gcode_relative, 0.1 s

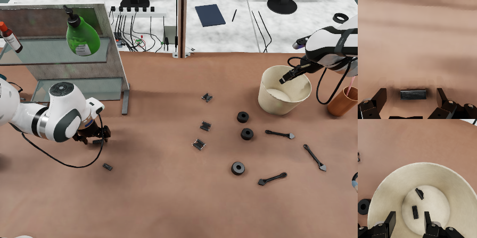R 665 -444 170, 22 27 -94, 53 -84 -12, 48. L 435 358 12, 0 0 -100, 16 -99 0, 81. Camera 14 2 887, 53 0 -85, 2 -100 1

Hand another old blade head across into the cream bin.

T1 G91 G1 X-2.8 Y5.7 Z2.1 A0.6 B0.7 C0.1 S48.3
T2 G91 G1 X-0.3 Y-1.0 Z0.7 A0.0 B0.0 C0.9 S40.0
